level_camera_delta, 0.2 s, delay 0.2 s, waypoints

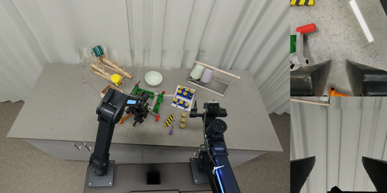R 301 705 441, 4 8 100, -100 4 3, 86. L -8 975 476, 20 98 2, -53 13 -84, 23. Camera 1059, 0 83 56, 100 0 0

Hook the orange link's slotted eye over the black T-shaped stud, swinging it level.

R500500500500500500500 L433506511478411530499
